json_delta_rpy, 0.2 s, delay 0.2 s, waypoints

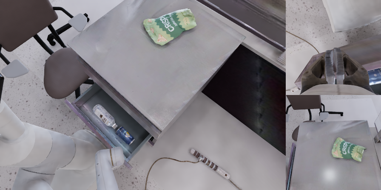R 120 -202 -402, -10 4 -99, 33 94 0, 0. Camera 230 -327 676, 27 24 -93, 67 -74 0

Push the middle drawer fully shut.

{"arm": {"position": {"x": 17.4, "y": 0.8, "z": -2.1}, "rotation": {"roll": -0.1, "pitch": -0.3, "yaw": 0.1}}}
